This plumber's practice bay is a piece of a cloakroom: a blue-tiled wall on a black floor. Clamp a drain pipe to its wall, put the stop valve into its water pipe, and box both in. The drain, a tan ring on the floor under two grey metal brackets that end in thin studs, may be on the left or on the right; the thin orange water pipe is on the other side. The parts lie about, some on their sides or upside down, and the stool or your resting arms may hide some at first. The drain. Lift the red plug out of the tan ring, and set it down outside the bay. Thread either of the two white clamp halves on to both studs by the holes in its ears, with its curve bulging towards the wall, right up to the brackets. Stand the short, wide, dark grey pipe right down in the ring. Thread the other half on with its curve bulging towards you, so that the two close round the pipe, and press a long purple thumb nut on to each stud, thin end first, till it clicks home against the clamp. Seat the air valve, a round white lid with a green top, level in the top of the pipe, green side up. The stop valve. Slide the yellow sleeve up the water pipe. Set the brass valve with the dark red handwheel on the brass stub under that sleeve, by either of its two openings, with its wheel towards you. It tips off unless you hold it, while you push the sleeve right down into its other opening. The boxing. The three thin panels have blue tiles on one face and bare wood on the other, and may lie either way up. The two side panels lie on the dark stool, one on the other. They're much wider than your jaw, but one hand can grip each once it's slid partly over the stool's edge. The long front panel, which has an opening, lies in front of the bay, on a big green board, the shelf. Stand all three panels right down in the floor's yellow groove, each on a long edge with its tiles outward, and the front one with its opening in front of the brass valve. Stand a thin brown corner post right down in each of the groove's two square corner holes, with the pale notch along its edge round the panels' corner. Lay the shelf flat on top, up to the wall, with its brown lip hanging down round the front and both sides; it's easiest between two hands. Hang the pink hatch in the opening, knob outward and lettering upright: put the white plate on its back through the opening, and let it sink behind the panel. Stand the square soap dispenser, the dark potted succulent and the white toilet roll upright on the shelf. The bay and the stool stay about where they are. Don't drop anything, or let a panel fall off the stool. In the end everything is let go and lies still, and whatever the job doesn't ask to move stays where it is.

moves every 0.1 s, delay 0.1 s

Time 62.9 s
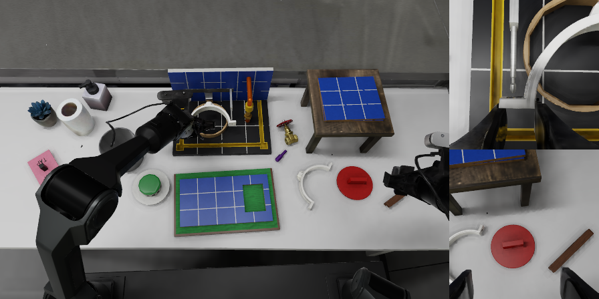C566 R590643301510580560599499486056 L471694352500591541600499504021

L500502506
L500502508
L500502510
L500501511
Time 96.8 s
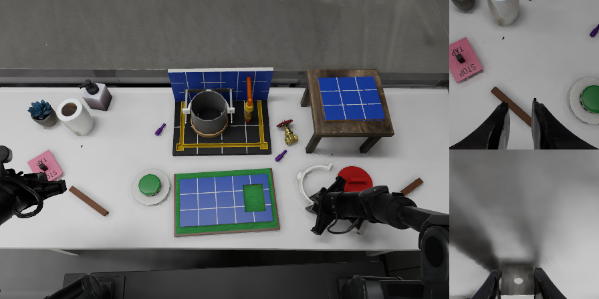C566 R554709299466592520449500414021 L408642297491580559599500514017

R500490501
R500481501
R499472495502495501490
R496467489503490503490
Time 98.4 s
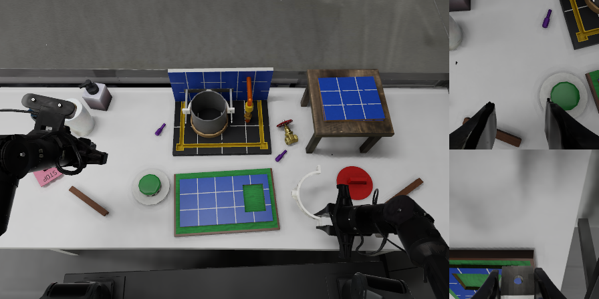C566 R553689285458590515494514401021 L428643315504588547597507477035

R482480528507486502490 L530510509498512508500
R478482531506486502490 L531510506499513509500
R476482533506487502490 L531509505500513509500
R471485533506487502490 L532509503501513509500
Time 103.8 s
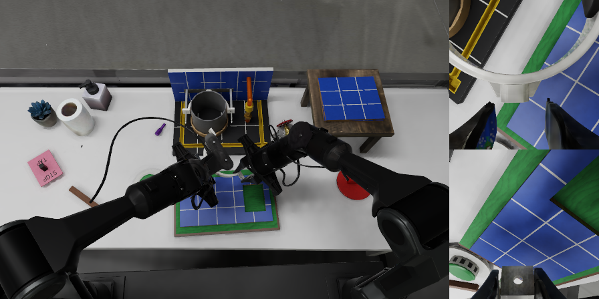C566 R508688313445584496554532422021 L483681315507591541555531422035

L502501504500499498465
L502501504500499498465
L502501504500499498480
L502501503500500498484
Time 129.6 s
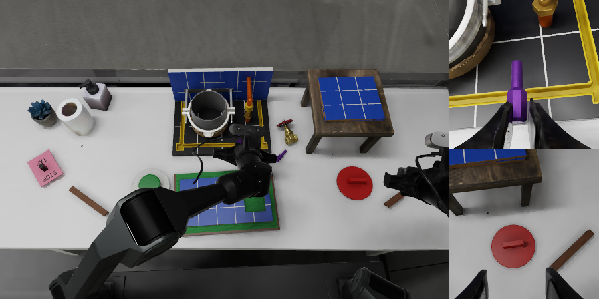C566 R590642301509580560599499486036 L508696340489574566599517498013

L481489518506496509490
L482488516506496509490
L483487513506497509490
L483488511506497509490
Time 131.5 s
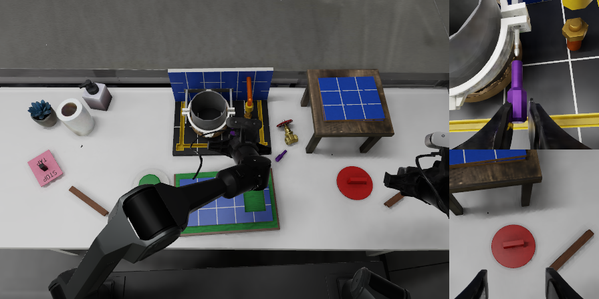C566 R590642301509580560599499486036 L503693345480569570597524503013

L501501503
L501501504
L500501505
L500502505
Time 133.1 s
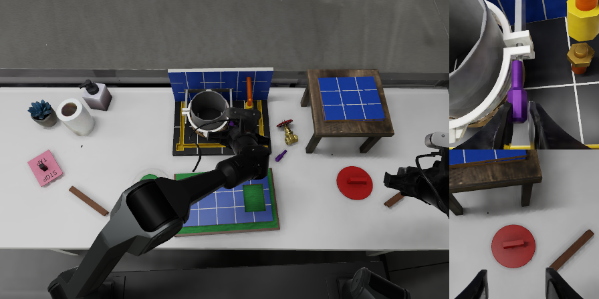C566 R590642301509580560599499486036 L503692351480568571597525504013

L501503500
L501503499
L501503499
L501503500
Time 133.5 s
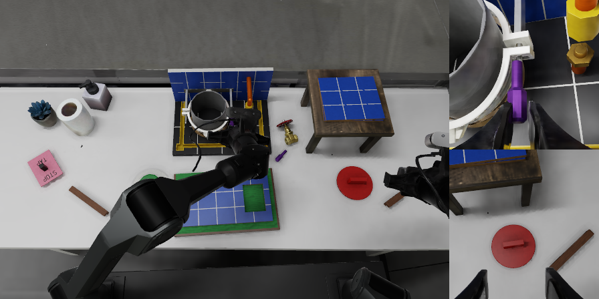C566 R590642301509580560599499486036 L503692351480568570597525503013

L501503500
L501503499
L501503500
L501503500
L501502500
L501502499
L501502499
L501502499
L501502499
L501502499
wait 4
L500501493
L501501489
L500501489
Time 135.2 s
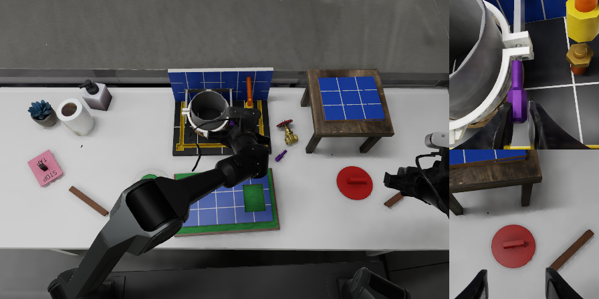C566 R590642301509580560599499486036 L503692351480569570597525503013

L500502486
L500502485
L500503484499500502490
L501503485
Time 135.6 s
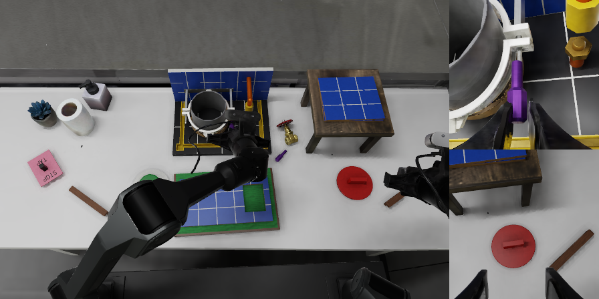C566 R590642301509580560599499486036 L503692349481569570597523503013

L500504484
L500504484
L498504487
L497497495
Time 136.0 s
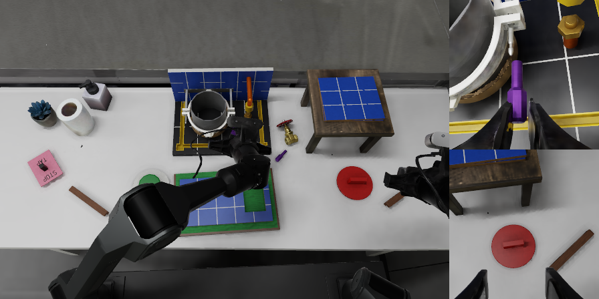C566 R590642301509580560599499486036 L503695345481571568597525501013

L499491500
L499489500
L499489500
L499489500
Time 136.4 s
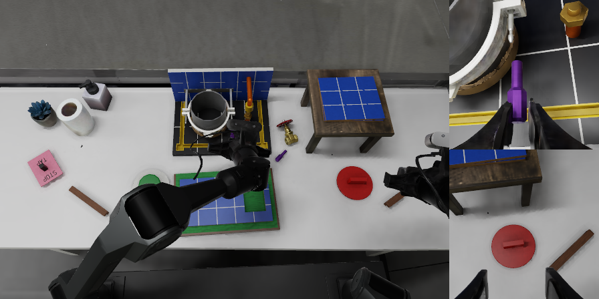C566 R590642301509580560599499486036 L503696344481571568597525501013

L499490501
L499490501
L499492502
L499494502
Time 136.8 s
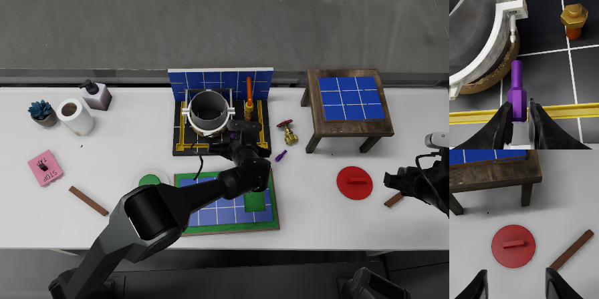C566 R590642301509580560599499486036 L503695343480571568597525502013

L500496501
L501497501
hold
hold
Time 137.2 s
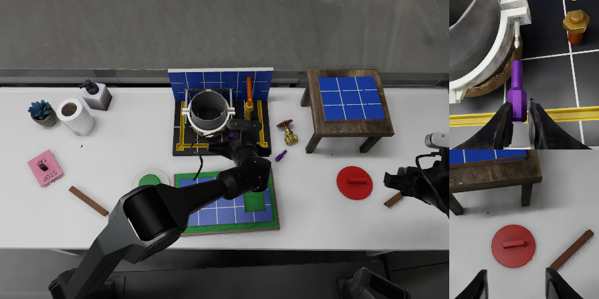C566 R590642301509580560599499486036 L503694344480570569597525503013

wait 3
L499500503
L499500506
L498499508
L498501507
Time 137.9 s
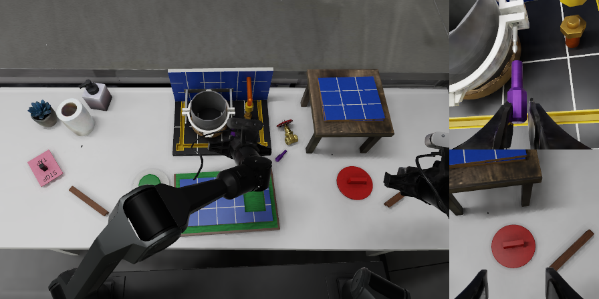C566 R590642301509580560599499486036 L504693344481569569597524503013

L497503505
L496504505
L496505506
L496506507
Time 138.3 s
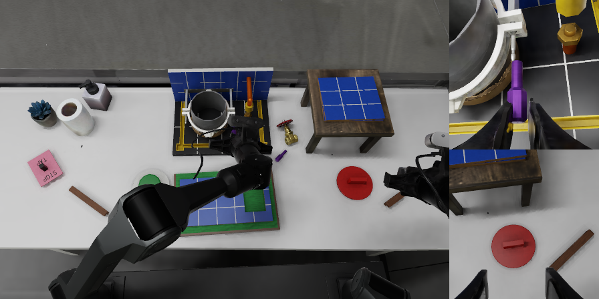C566 R590642301509580560599499486036 L504692345481569570597524502013

L496506507
L496506506
L497506506
L497506507
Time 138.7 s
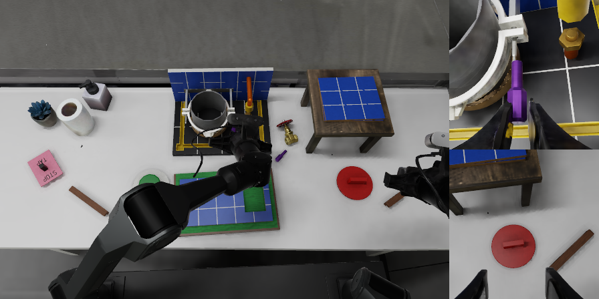C566 R590642301509580560599499486036 L504692347481569570597525502013

L497506508
L497506509
L497506509
L497506508
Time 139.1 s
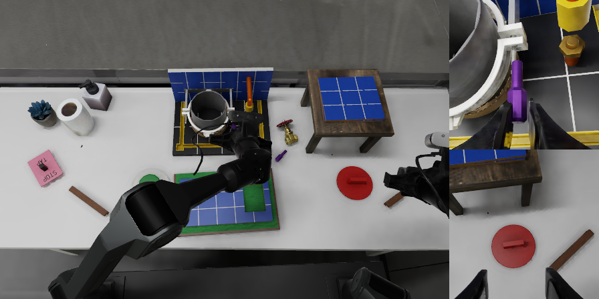C566 R590642301509580560599499486036 L504692349481568570597525502013

L496507508
L497506505
L497506504
L497506502
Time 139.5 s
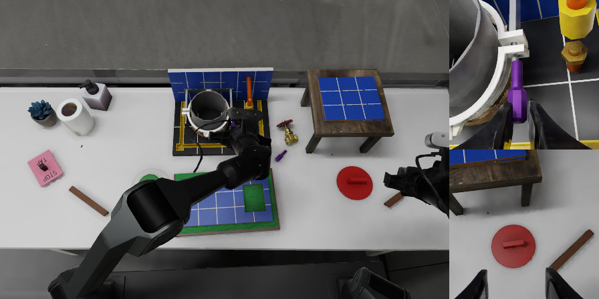C566 R590642301509580560599499486036 L504692351480568570597525502013

L497506502
L497506502
L497506502
L498505501
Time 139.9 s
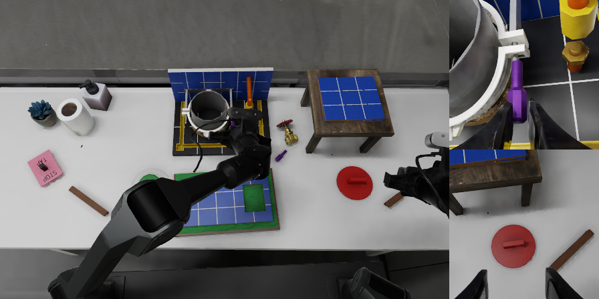C566 R590642301509580560599499486036 L503692351480569570597525503013

L499504501
L499504501
L499504500
L499504500
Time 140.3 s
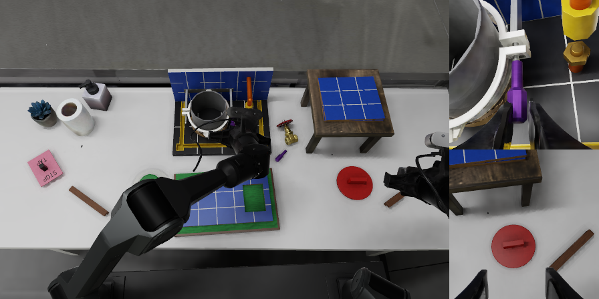C566 R590642301509580560599499486036 L503692351480569570597525502013

L499503500
L499503499
L499503499
L499503499
L499503499
L499502499
L499502499
L499502499
L499502499
L499502499
L499502499
L499502500
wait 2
L500501494
L501501489
L500501488
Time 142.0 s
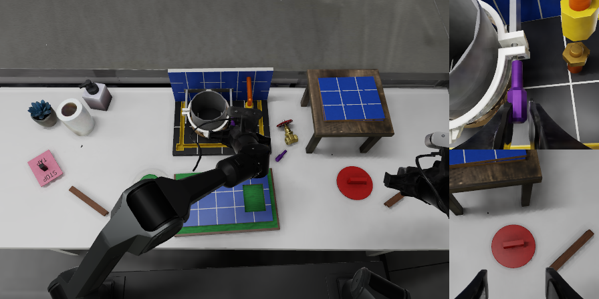C566 R590642301509580560599499486036 L503692351481569570597525502013

L499502487
L498502486
L498503486
L497503486
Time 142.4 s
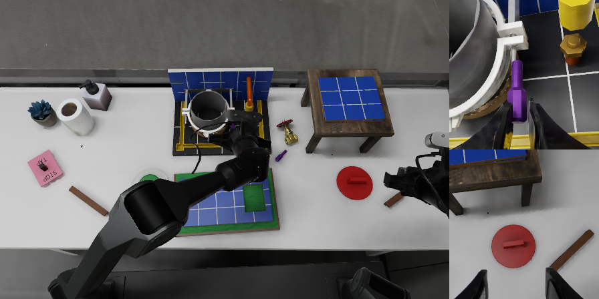C566 R590642301509580560599499486036 L504693348482570569597524501013

L496501487
L499494491
L504487496503500499490
L506484498504500498490
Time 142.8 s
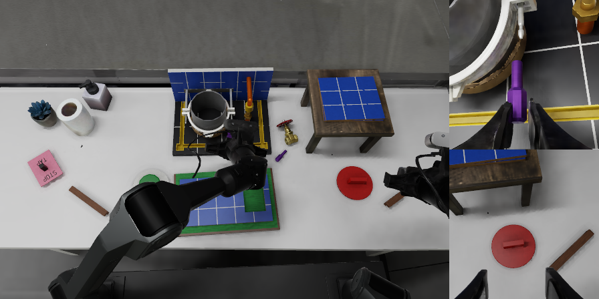C566 R590642301509580560599499486036 L501698344479572566596527502013

L507482499504501498490
L508482499504501498490
L508481500504501499490
L508481500504501498490
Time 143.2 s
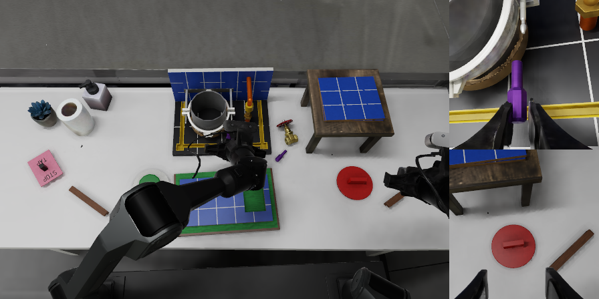C566 R590642301509580560599499486036 L500698344478572566596527503013

L507483501504501498490
L505487502503501499490
L503492502
L501496502
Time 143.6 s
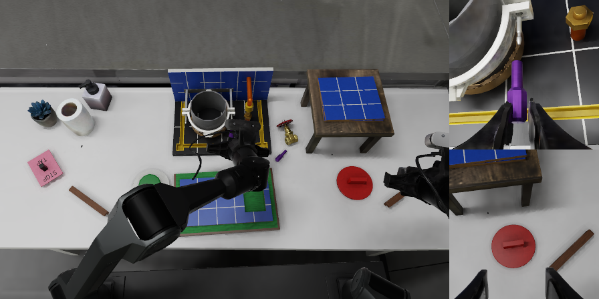C566 R590642301509580560599499486036 L502695344480571568597525503013

hold
hold
hold
L500499502
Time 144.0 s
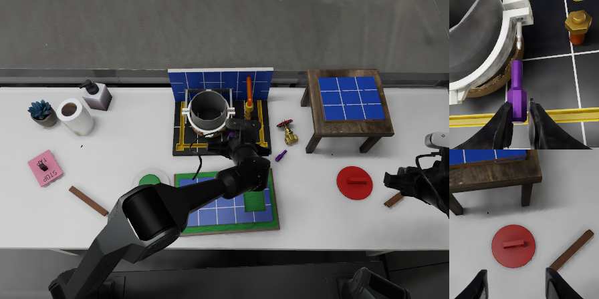C566 R590642301509580560599499486036 L502694344480570569597525503013

L500499505
L500498506
L500499507
L499502505
L497504503
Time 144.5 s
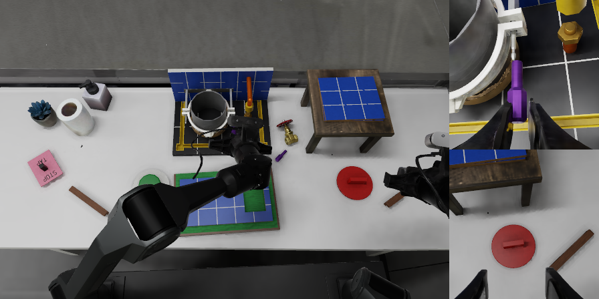C566 R590642301509580560599499486036 L504692345481569570597525502013

L495507503
L495507504
L495508506
L496507506
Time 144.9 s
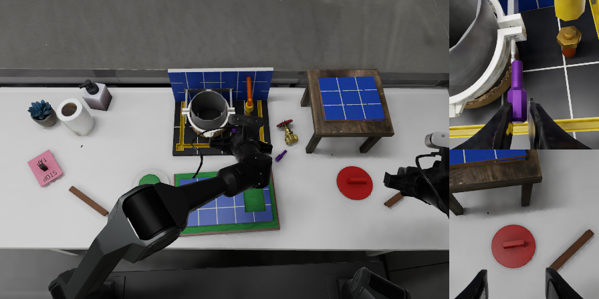C566 R590642301509580560599499486036 L504691346481569570597525502013

L496507506
L496507506
L496508506
L496508507
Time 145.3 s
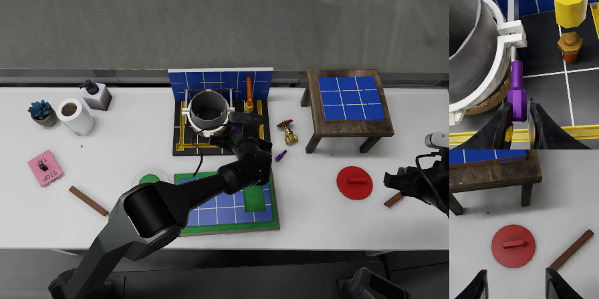C566 R590642301509580560599499486036 L504691347481569570597525501013

L496508508
L496507508
L496507508
L497507507
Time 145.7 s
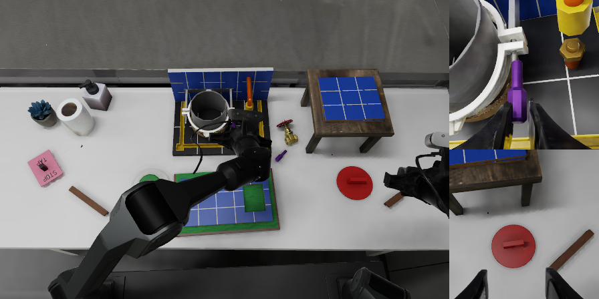C566 R590642301509580560599499486036 L504691350481569570597525502013

L497507505
L497507503
L497507502
L497507501
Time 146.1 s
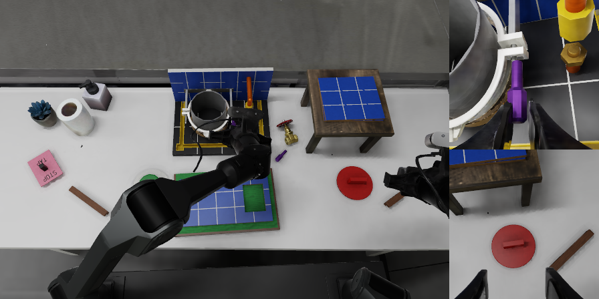C566 R590642301509580560599499486036 L504691351481569570597526502013

L497507501
L497506501
L498505501
L499504501
L499503501
